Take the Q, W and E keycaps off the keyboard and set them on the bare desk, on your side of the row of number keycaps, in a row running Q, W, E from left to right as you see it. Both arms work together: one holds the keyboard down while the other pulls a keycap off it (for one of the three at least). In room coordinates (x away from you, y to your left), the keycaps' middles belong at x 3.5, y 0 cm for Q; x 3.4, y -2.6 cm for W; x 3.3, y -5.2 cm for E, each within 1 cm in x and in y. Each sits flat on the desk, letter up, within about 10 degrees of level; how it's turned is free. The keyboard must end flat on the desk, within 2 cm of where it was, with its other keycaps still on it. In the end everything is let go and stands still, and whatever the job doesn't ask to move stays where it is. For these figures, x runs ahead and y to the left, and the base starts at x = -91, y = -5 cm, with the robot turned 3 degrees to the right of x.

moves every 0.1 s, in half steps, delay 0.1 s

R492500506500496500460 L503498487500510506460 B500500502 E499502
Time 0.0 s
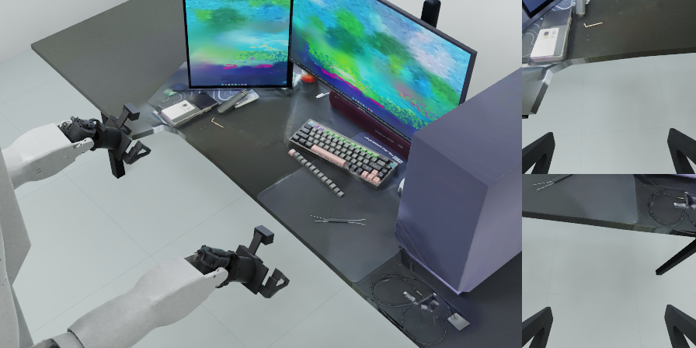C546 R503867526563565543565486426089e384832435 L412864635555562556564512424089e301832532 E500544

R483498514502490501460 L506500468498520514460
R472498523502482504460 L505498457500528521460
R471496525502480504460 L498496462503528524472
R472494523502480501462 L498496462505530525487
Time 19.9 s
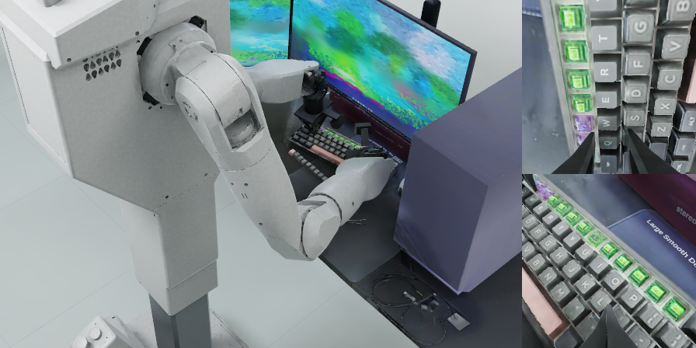C546 R563891650489563577599501513000e512825521 L534891679510599511437515424024e430824631 E500544

R496518502 L502502501500498500476
R496518502 L502500501500500500479
R496518502 L499498502500500500484
R497518500 L499498502500500500484
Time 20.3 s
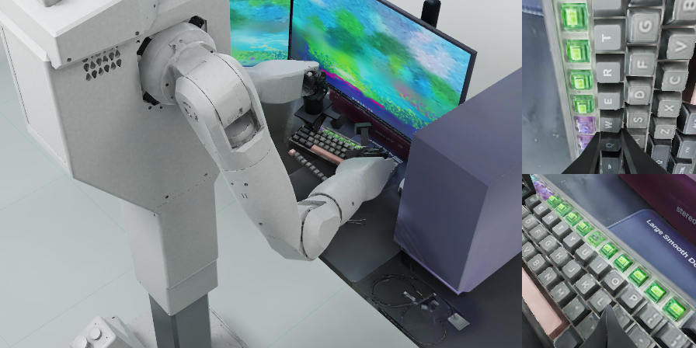C546 R563891650489563577599501513000e512825521 L534892679510599511437515423016e430824631 E500544

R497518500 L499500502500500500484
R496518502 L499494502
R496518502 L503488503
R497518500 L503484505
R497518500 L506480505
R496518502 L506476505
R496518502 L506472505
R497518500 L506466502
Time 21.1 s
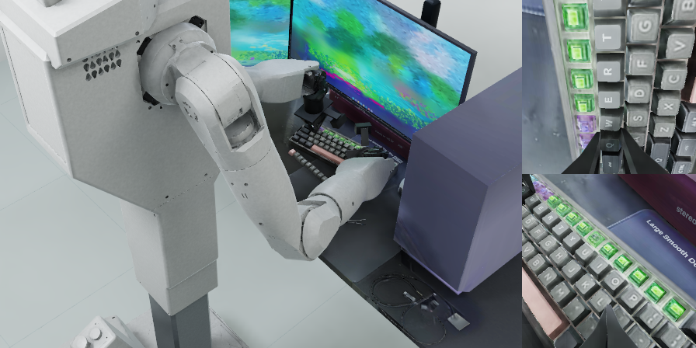C546 R563891650489563577599501513000e512825521 L534891679510599511437515423016e430823632 E500544

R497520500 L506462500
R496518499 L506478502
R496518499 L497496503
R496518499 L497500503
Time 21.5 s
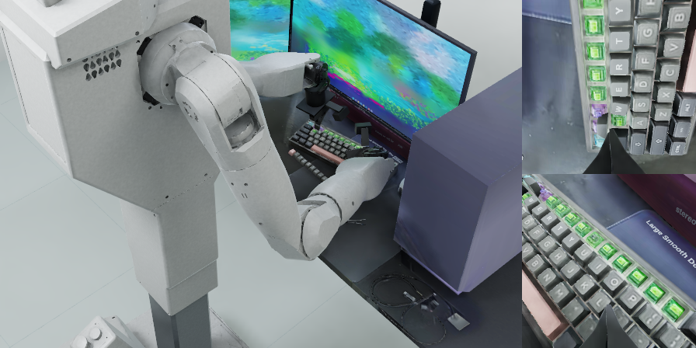C546 R563891650489563577599501513000e512825521 L535885679511599511437516424000e430823633 E500544

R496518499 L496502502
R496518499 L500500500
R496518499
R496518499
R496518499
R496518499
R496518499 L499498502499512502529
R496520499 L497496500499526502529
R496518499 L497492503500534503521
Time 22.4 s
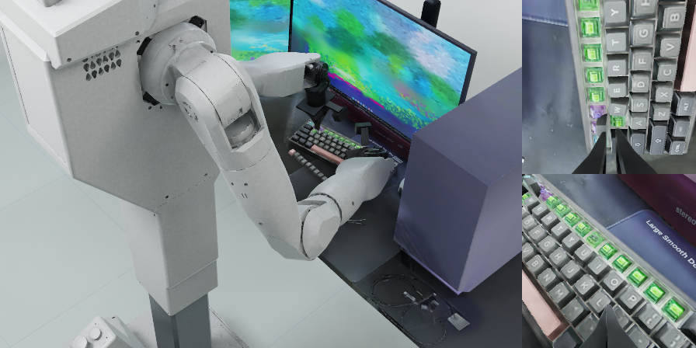C546 R563891650489563577599501513000e512825521 L535885679511599510433515427016e429823634 E500544

R496518499 L493492505500536503500
R496518499 L495490506500538503500
R496518499 L496490505499538504500
R496518499 L495492506499538504500
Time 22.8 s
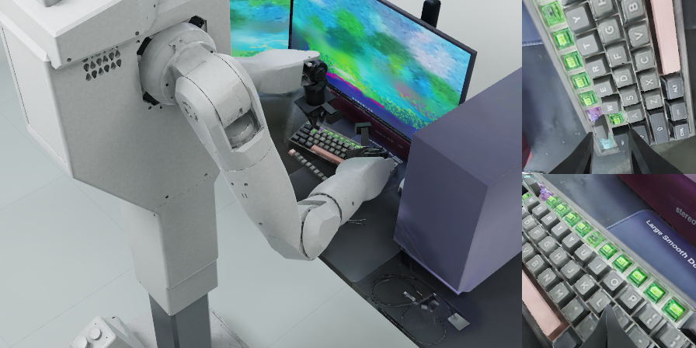C546 R563891650489563577599501513000e512825521 L535884678510599506416512447028e427821638 E500544

R496518499 L495490506500538503500
R496518499 L492492506500538503500
R496518499 L492494506499538504500
R496518499 L495494506499538504500
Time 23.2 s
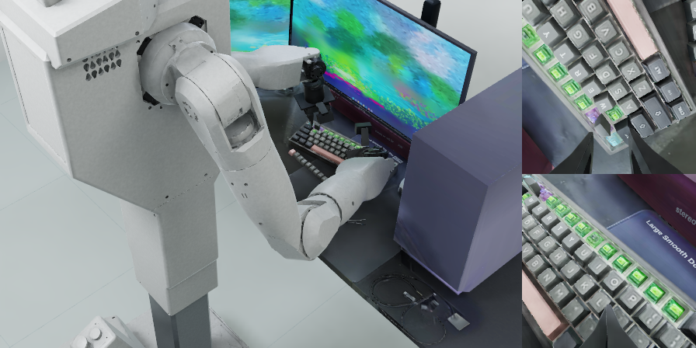C546 R563891650489563577599501513000e512825521 L534883678509600503404510473028e426819644 E500544

R496518499 L496492507500538503500
R496518499 L494494508500538503500e492482538
R496518499 L491496508499538504500e492480538
R496520499 L490494515502538504500
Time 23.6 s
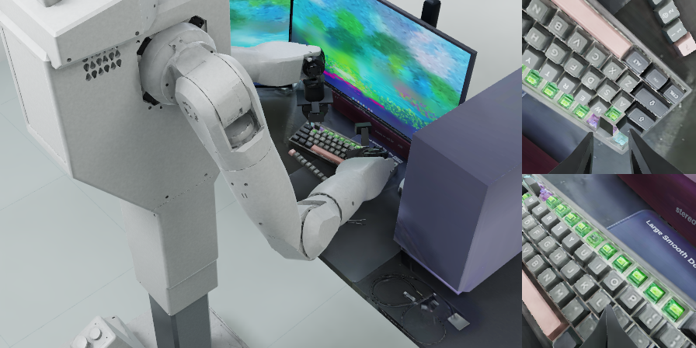C546 R563891650489563577599501513000e512825521 L533882677506600500400506502028e426817649 E500544

R496518499 L494494516500538503500
R496518499 L498496514500538503500
R496518499 L498500512499538504500
R496518499 L501502508499538504500
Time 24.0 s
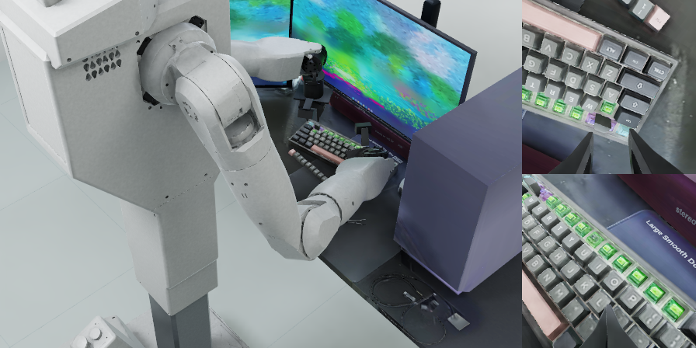C546 R563891650489563577599501513000e512825521 L532882680503600499404504529028e426813654 E500544

R496518499 L502500510499538502500
R496518499 L504500511500538503500
R496518499 L504500511499536504500e512468539
R496518499 L504500511500534503500e513464543
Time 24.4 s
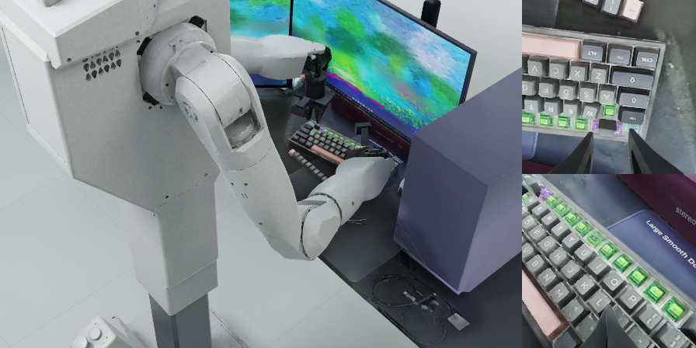C546 R563891650489563577599501513000e512825521 L532883680500600497416502555028e428810658 E500544

R496520499 L506492518502530501500
R496520499 L506494521502516501500
R496518499 L508504512e515474526
R496518499 L507508501e511472528
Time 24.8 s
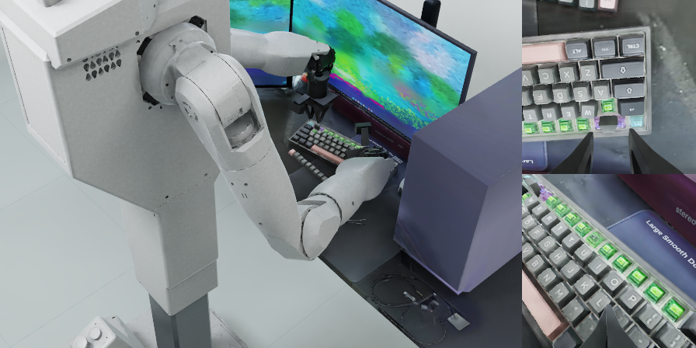C546 R563891650489563577599501513000e512825521 L534883681498600497427501568028e430805664 E500544

R496520499 L507502504
R496518499 L510498513
R496518499 L503502508
R496520499 Le502488510
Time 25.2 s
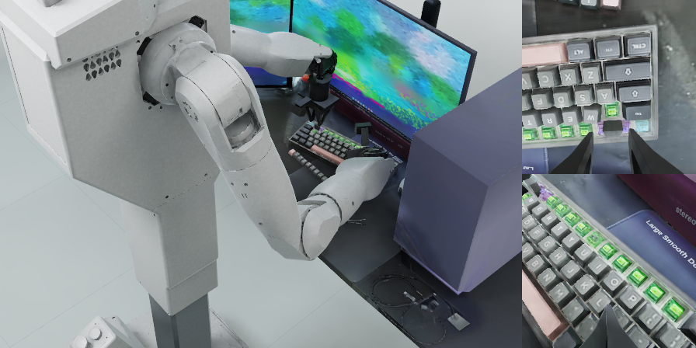C546 R563891650489563577599501513000e512825521 L534885681497600497427500569028e432802667 E500544

R496518499 Le501490511
R496518499 L502496501
R496518499 L502496504
R496518499
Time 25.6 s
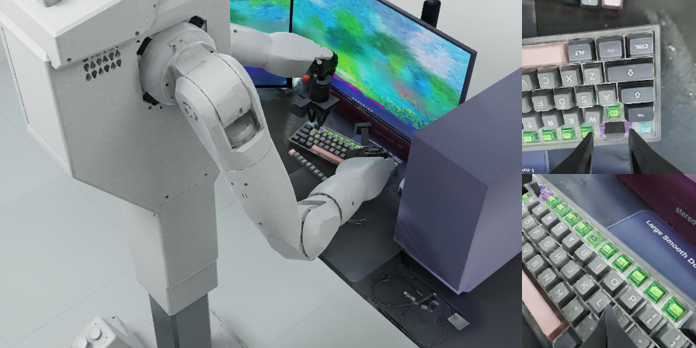C546 R563891650489563577599501513000e512825521 L535885681497600497428500569028e433801667 E500544

R496520499
R496520499
R496518499
R496518499
R496518499
R496518499
R496520499
R496520499 L500504503
R496518499 L501508508
R496518499 L501506508
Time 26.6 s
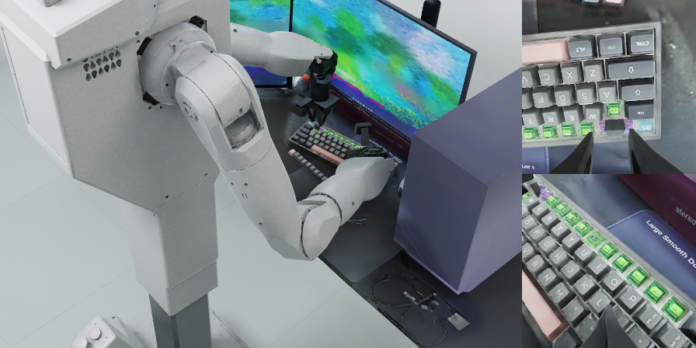C546 R563891650489563577599501513000e512825521 L535886681498600496427501568028e433801668 E500544

R496518499 L500508506e509480518
R496518499 L504510501e512476520
R496520499 L506498508
R496518499 L508496512
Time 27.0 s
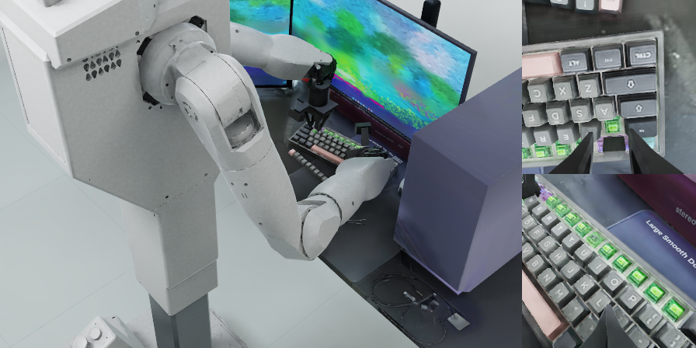C546 R563891650489563577599501513000e512825521 L534889681497600496428501570028e434799670 E500544

R496518499 L505502507
R496518499 L502506501e508484512
R497518500 L502504501e509480518
R496520499 L506496505
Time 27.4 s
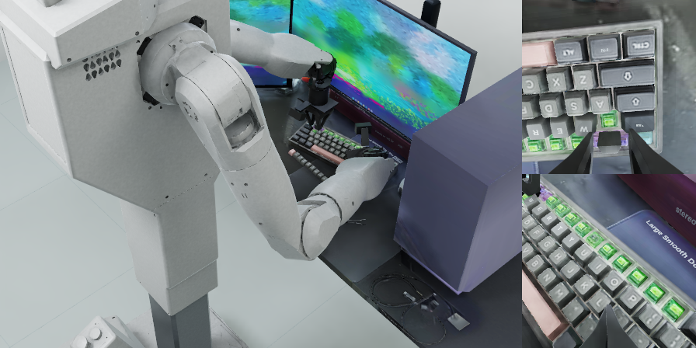C546 R563891650489563577599501513000e512825521 L534890682497600497428500569028e435797671 E500544

R496518499 L506494505
R496518499
R496518499
R496518499
R496518499
R496518499
R496518499
R496520499
R496518499
R496518499
R496518499
R496518499
R496520499 L500502500
R496518499 L499504502
R496518499 L499504502500500500493
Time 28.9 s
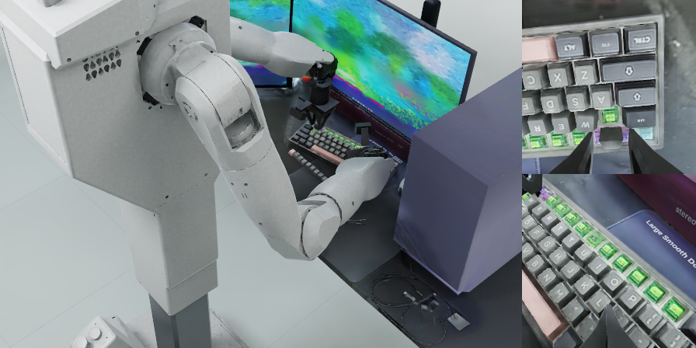C546 R563891650489563577599501513000e512825521 L535889683498600497427500569028e436796672 E500544

R496518499 L501502498500500500493
R496518499 L501500498500500500495e503492505
R496520499 Le502492507
R496518499
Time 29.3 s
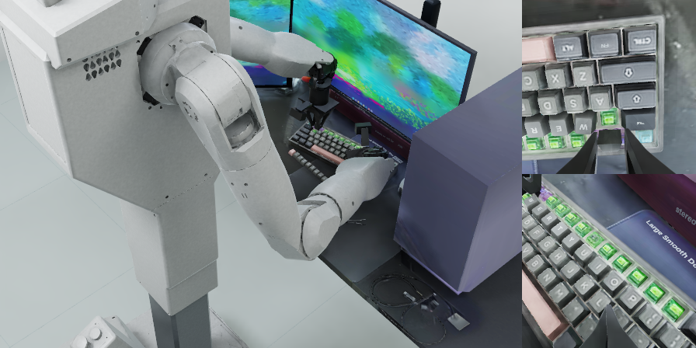C546 R563891650489563577599501513000e512825521 L535890682498600497427501568021e436796672 E500544

R496518499
R496518499 L499500502502500501489
R496518499 L500500500500500500489
R496518499 L500500500500500500494
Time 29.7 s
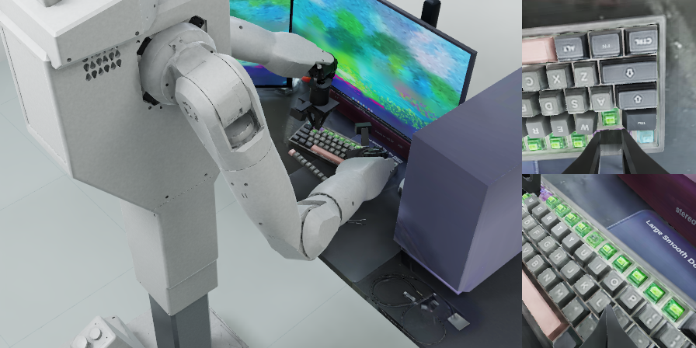C546 R563891650489563577599501513000e512825521 L535890682498600497427500568016e436795672 E500544

R496518499 L500498500500500500495
R496518499 L502498501500500500495
R496518499 L502496501500500500504
R496518499 L500492500
R496520499 L500488500
R496520499 L497486500
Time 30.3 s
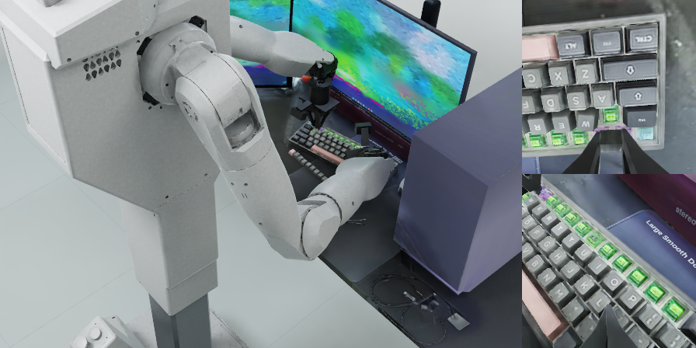C546 R563891650489563577599501513000e512825521 L535889682498600496427501568016e436795673 E500544

R496518499 L497482500e496476523
R496518499 L498476499e495472527
R496518499 L502476510
R496518499 L505486507
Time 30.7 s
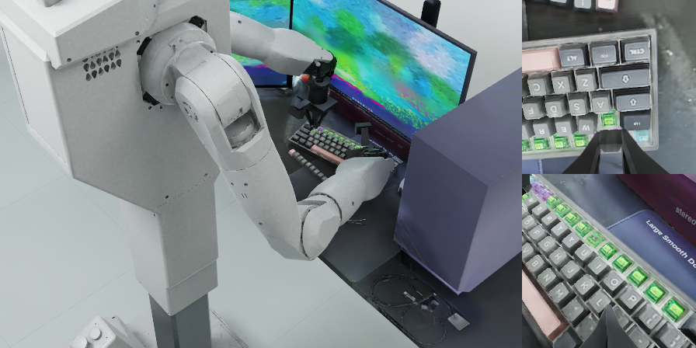C546 R563891650489563577599501513000e512825521 L534887681497600496428500569016e435792676 E500544

R496518499
R496518499
R496520499
R496518499
R496518499
R496518499
R496520499
R496518499
R496518499
R496518499
R496518499
R496518499 L490490487507500495500
R496520499 L478480473512502489500
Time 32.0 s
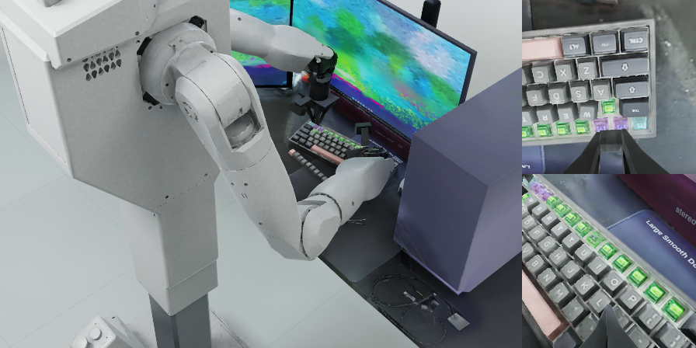C546 R563891650489563577599501513000e512825521 L535885682498600498427501568016e434791677 E500544

R496518499 L460482461516506485500
R496518499 L444488460517504483500
R496520499 L449494467514502486500
R496518499 L447504463513504488500
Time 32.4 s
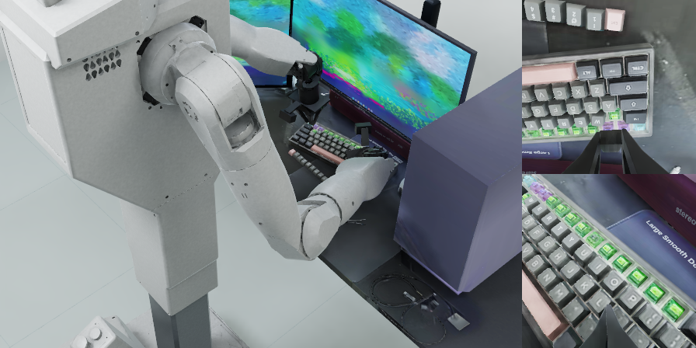C546 R563891650489563577599501513000e512825521 L528880675510599508428501569016e421791681 E500544

R496518499 L447504460517504483500
R496520499 L457502458513504485500
R496518499 L450516457513504488500
R496518499 L452520461519504484500
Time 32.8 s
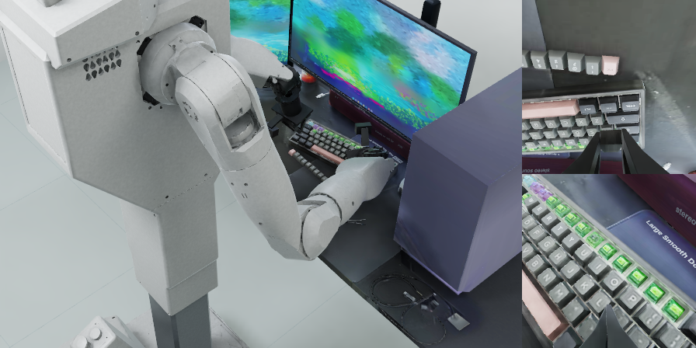C546 R563891650489563577599501513000e512825521 L519881667521596519430502571016e409792681 E500544

R496520499 L457516464514504486500
R496520499 L459528462510504488500
R496518499 L469530471512504486500
R496518499 L474528478512502489500
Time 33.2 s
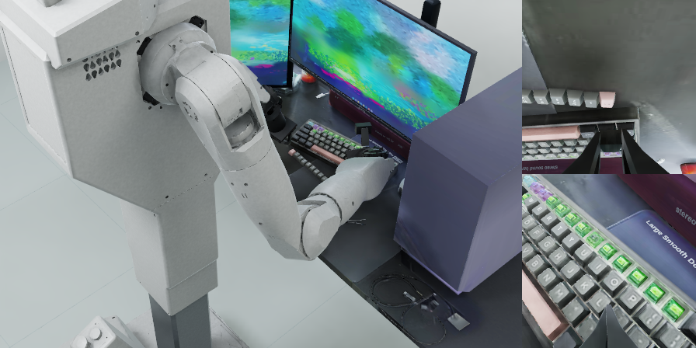C546 R563891650489563577599501513000e512825521 L511885660532591528431501573016e401794680 E500544

R496520499 L478524479509502492500
R496518499 L486522483506502492500
R496518499 L496520489506502492500
R496518499 L498518493505502494500
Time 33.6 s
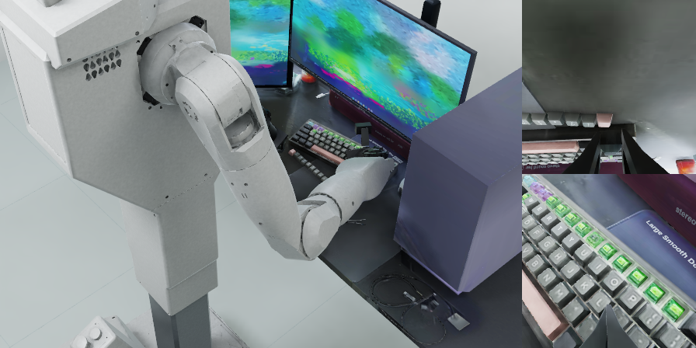C546 R563891650489563577599501513000e512825521 L507890657537587534431501573016e397796677 E500544

R496518499 L498516493505502497500
R496520499 L499514492504502495500
R496518499 L503510490
R496518499 L502512494
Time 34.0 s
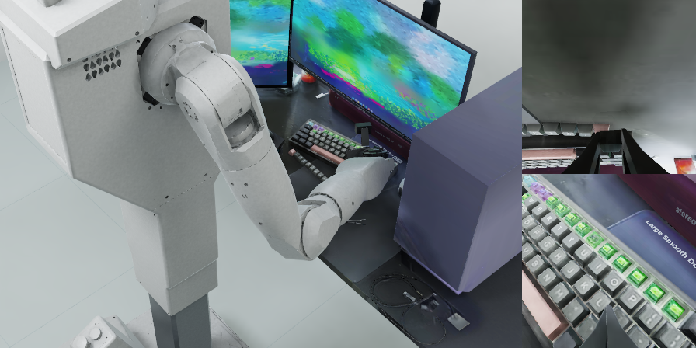C546 R563891650489563577599501513000e512825521 L506893656540584536432501573016e396798676 E500544

R496518499 L504512498e498514487
R496518499 L505508497e498512487
R496518499 L499506492
R496518499 L505500494
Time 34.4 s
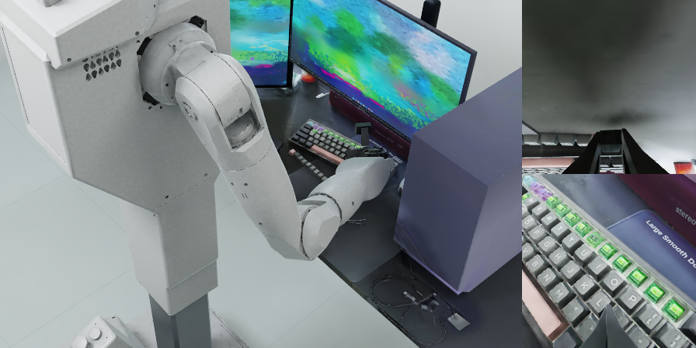C546 R563891650489563577599501513000e512825521 L505895656540584536431501573016e396799674 E500544

R496520499 L507498498
R496518499 L507498498
R496518499 L507498498
R496518499 L506498500
R496520499 L504498501
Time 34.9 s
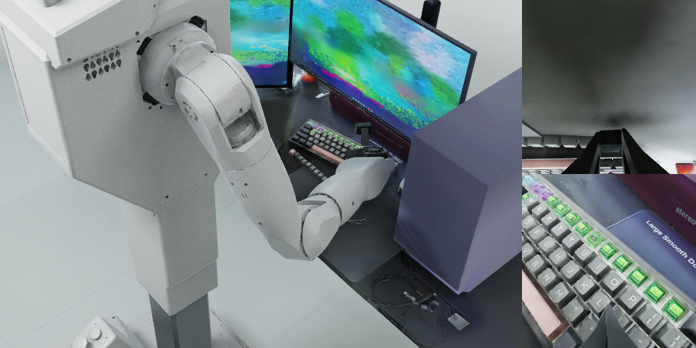C546 R563891650489563577599501513000e512825521 L506896655540584536432501573016e396800674 E500544

R496520499
R496518499
R496518499
R496518499
R496518499
R496520499
R496520499 L505500504
R496518499 L511502509
R496518499 L509504508
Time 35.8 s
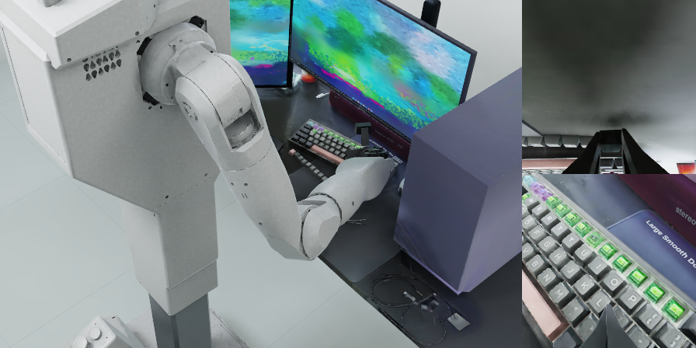C546 R563891650489563577599501513000e512825521 L506896656540584536432501574016e396800674 E500544

R496518499 L506506505
R496518499 L502506501
R496518499 L500506500
R496518499
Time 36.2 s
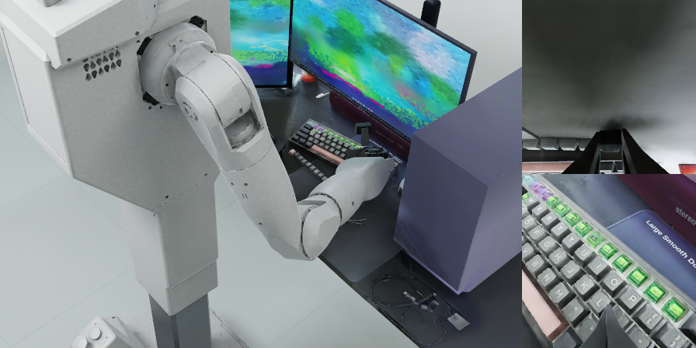C546 R563891650489563577599501513000e512825521 L507897657540584536432501574016e397800674 E500544

R496520499
R496518499 L500500497500500500514
R496518499 L500500497500500500513
R496518499 L498500499500500500508
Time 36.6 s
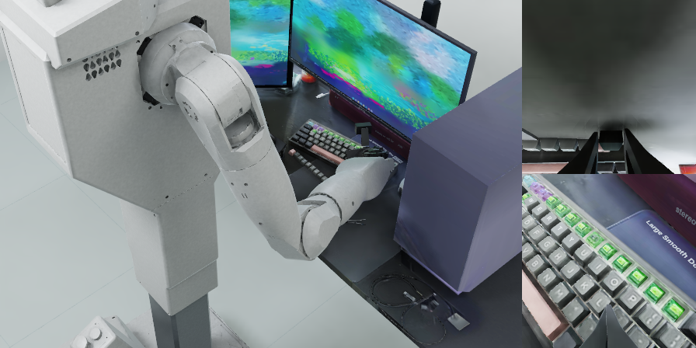C546 R563891650489563577599501513000e512825521 L508897657540584536432501574024e398800674 E500544

R496518499
R496518499
R496518499
R496518499 L499494502
R496518499 L499488502
R496518499 L500472500
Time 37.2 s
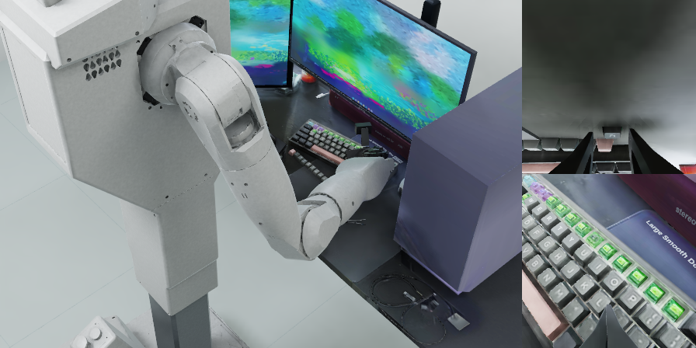C546 R563891650489563577599501513000e512825521 L508897656540584536433501574028e397800674 E500544

R496518499 L500458500
R496518499 L499470507
R496518499 L499488510
R496518499 L498500506
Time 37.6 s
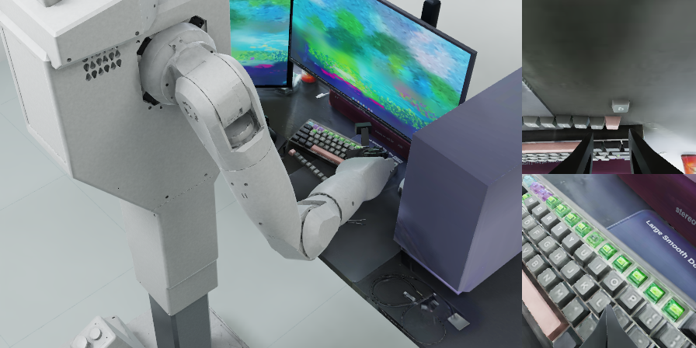C546 R563891650489563577599501513000e512825521 L509891655542584535433502574028e397799675 E500544

R496520499 L497500503
R496520499
R496518499
R496518499
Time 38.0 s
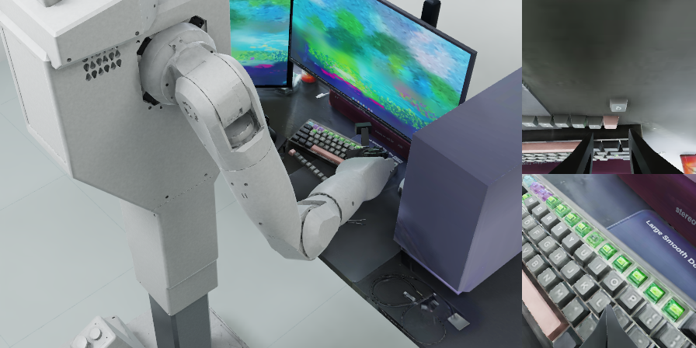C546 R563891650489563577599501513000e512825521 L508891655541584535433502574028e397798675 E500544

R496518499
R496518499
R496520499
R496518499
R496518499
R496520499
R496520499 L502490501496488499500
R496518499 L503480503491476498500
R496518499 L510472506488470495500
R496520499 L513472503485470495500
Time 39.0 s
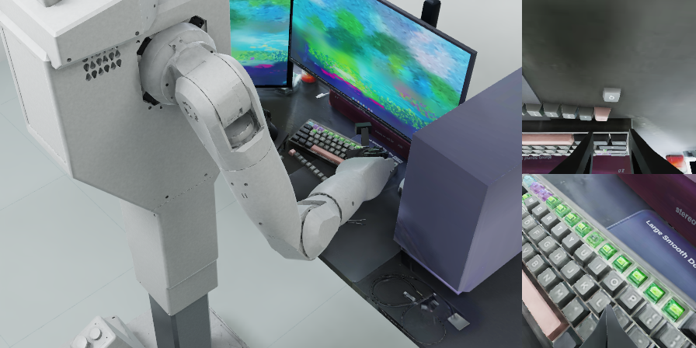C546 R563891650489563577599501513000e512825521 L509888658537585537425504566028e397799675 E500544

R496518499 L512478502484468497500
R496518499 L515480505485466495500
R496518499 L520482501485468495500
R496518499 L521486503484468497500
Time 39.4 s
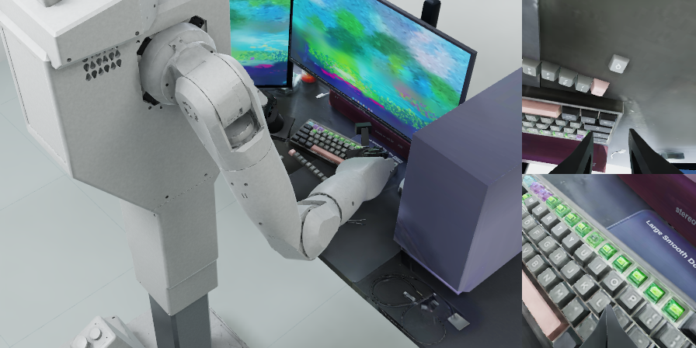C546 R563891650489563577599501513000e512825521 L511882661530588537411512545028e398800674 E500544

R496520499 L523490507484466497500
R496520499 L525490511485466495500
R496518499 L523494509485468495500
R496518499 L525498508485468495500
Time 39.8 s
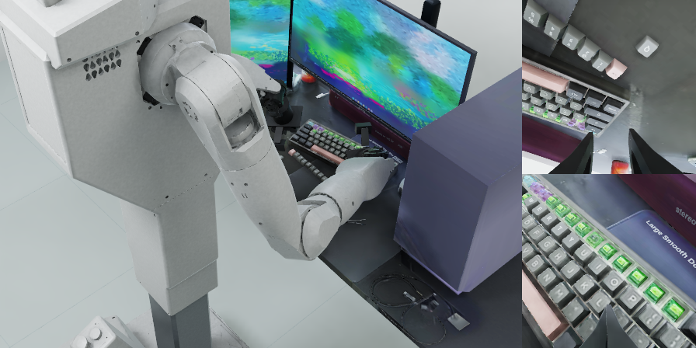C546 R563891650489563577599501513000e512825521 L516879665524591534404518521028e401802672 E500544

R496518499 L523502509486466498500
R496518499 L526502509484466497500
R496520499 L529502509485468495500
R496520499 L526504509485466495500
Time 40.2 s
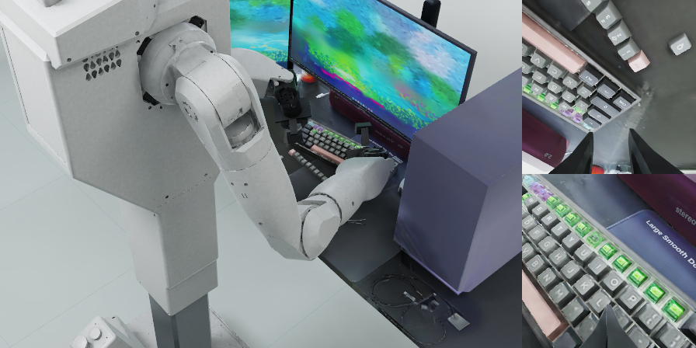C546 R563891650489563577599501513000e512825521 L521878669519594529402521495028e406805669 E500544

R496518499 L525508508486466498500
R496518499 L526510506484468497500
R496518499 L528510508484468497500
R496518499 L526512509484466497500
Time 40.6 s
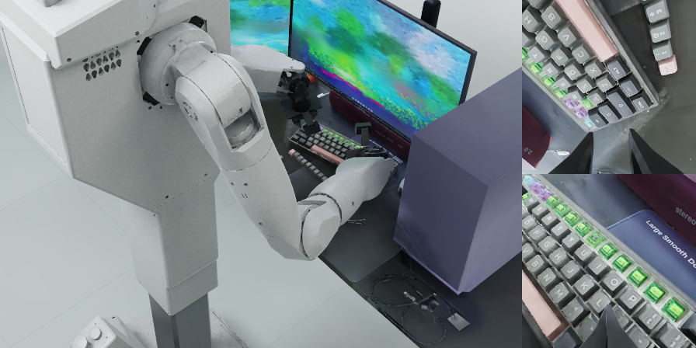C546 R563891650489563577599501513000e512825521 L526879672514596523407521469028e412808666 E500544

R496518499 L526514509487466497500
R496518499 L526516504487466497500
R496520499 L526518501484466497500
R496520499 L524518502484468497500
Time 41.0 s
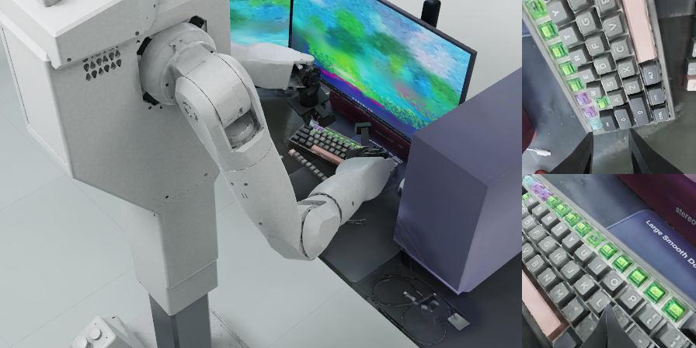C546 R563891650489563577599501513000e512825521 L530880676511598517419519445028e418810661 E500544

R496518499 L517514499491482498500
R496518499 L513512498493486499500e517518470
R496518499 L511512499493482499500e519518466
R496518499 L512518492496488499500
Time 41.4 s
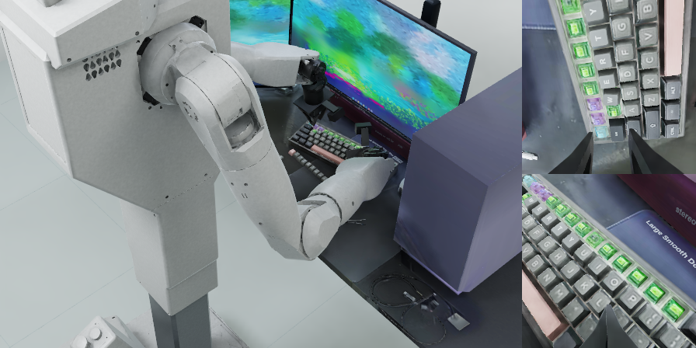C546 R563891650489563577599501513000e512825521 L534882679511599511429516432028e422812657 E500544

R496518499 L509520487
R496518499 L507520485
R496518499 L506518490
R496518499 L506518490
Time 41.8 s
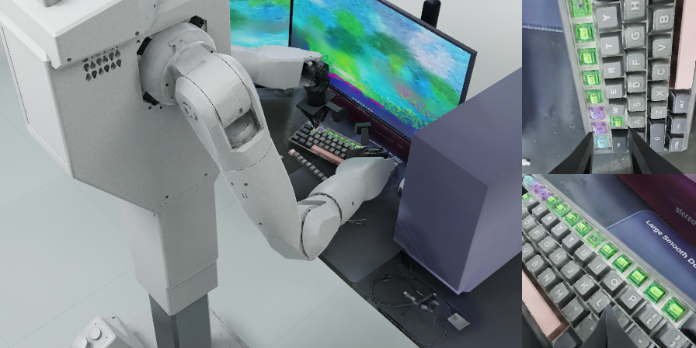C546 R563891650489563577599501513000e512825521 L536884678511599510432515429028e425814654 E500544

R496520499 L506514490
R496520499 L502508491e504510483
R496518499 L501504493e503508484
R496518499 L501506490
